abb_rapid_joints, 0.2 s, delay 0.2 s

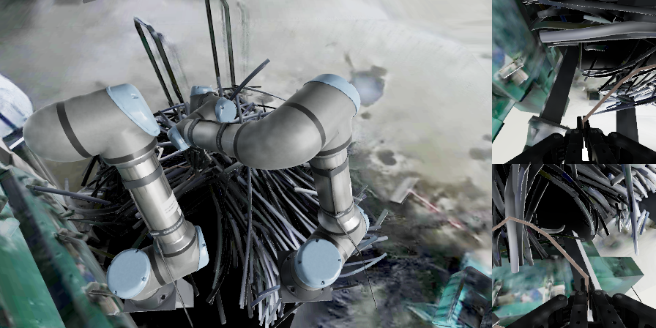R joints -46 -117 -99 -77 122 74, 368 112 283, -60 15 -79, -52 -82 24, 5. L joints -68 -118 -99 -102 94 -14, 396 284 268, -72 -21 -66, 46 -86 -22, 5. Camera -129 -45 1164, 52 -3 -86, -5 -100 1
T_ROB_R: MoveAbsJ [-46.2,-116.9,-98.7,-77.0,121.7,74.2], vmax, fine, tool0;
T_ROB_R: g_MoveTo 4.7;
T_ROB_L: MoveAbsJ [-68.2,-118.2,-98.7,-101.6,94.0,-13.6], vmax, fine, tool0;
T_ROB_L: g_MoveTo 4.7;

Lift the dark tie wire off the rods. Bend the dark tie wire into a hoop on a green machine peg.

T_ROB_R: MoveAbsJ [-45.4,-116.5,-100.0,-72.7,122.4,85.3], vmax, fine, tool0;
T_ROB_R: g_MoveTo 0.4;
T_ROB_L: MoveAbsJ [-67.5,-116.8,-100.3,-100.4,90.7,-21.3], vmax, fine, tool0;
T_ROB_L: g_MoveTo 0.4;
